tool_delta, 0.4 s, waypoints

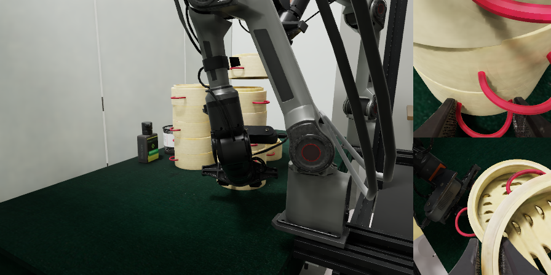R 144 -27 750, -47 83 -31, -43 10 90, 15. L 80 257 683, 13 56 82, 99 -1 -15, 43. Camera 289, 0 22 98, 100 0 0

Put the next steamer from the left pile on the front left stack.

R504494501503505499485 L498500500501498500457
